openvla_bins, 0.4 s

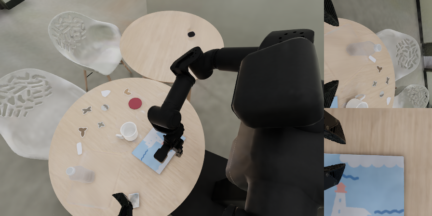R 62 243 900, 4 56 83, -80 -49 36, 39. L -211 333 560, -62 -16 77, 65 -66 38, 95. Camera 969, 0 -50 -87

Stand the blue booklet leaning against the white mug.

128 134 137 128 128 128 87 128 128 128 128 128 128 255
